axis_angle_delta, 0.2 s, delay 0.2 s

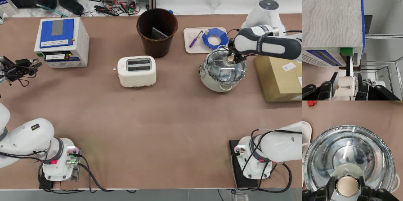R 466 -423 211, -1 0 -100, -96 -27 1, 46. L 486 677 163, 52 -85 -4, 2 -3 100, 35. Camera -94 17 1061, 35 0 -94, -1 -100 -1

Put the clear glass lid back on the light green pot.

right position: 0.1 0.2 -1.8; rotation: -0.88 -0.02 0.47 0.1; gripper: 0.6
left position: 0.0 0.0 0.0; gripper: 3.5
